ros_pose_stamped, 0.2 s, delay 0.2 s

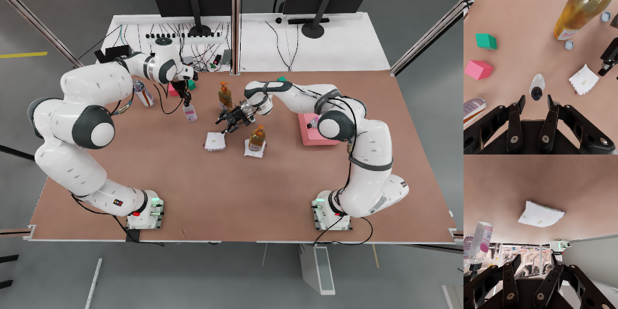R 426 105 131, -46 80 -39, -87 -50 0, 72. L 576 307 210, -2 1 -100, -71 -70 1, 55. Camera -96 14 1051, 36 1 -93, 0 -100 -1
right_pose: {position: {x: 0.4264, y: 0.1048, z: 0.1310}, orientation: {x: -0.722, y: 0.419, z: 0.476, w: 0.278}}
right_gripper: {position: 0.0719}
left_pose: {position: {x: 0.5758, y: 0.3072, z: 0.2105}, orientation: {x: -0.923, y: 0.386, z: 0.011, w: 0.001}}
left_gripper: {position: 0.0547}

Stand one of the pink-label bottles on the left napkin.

right_pose: {position: {x: 0.4263, y: 0.1049, z: 0.1310}, orientation: {x: -0.722, y: 0.419, z: 0.476, w: 0.278}}
right_gripper: {position: 0.0715}
left_pose: {position: {x: 0.5750, y: 0.3090, z: 0.1816}, orientation: {x: -0.923, y: 0.385, z: 0.004, w: 0.001}}
left_gripper: {position: 0.0552}
